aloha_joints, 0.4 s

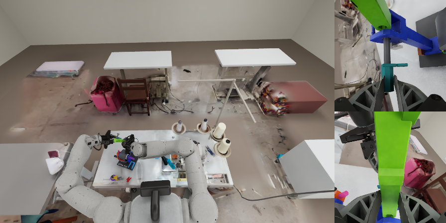R joints 5 -92 -26 -82 80 13 -24, 496 289 245, 57 70 -43, 80 -34 50, 20. L joints 11 -26 4 -58 -13 -47 -40, 551 350 193, 45 -60 -66, -66 27 -69, 15. Camera -71 -56 1216, 66 -2 -75, -5 -100 -2
[0.186, -0.448, 0.077, -1.007, -0.221, -0.821, -0.699, 0.18, 0.092, -1.603, -0.446, -1.437, 1.404, 0.234, -0.413, 0.24]

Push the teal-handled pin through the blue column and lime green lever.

[0.186, -0.448, 0.077, -1.007, -0.221, -0.821, -0.699, 0.00, 0.073, -1.607, -0.464, -1.410, 1.387, 0.213, -0.401, 0.08]
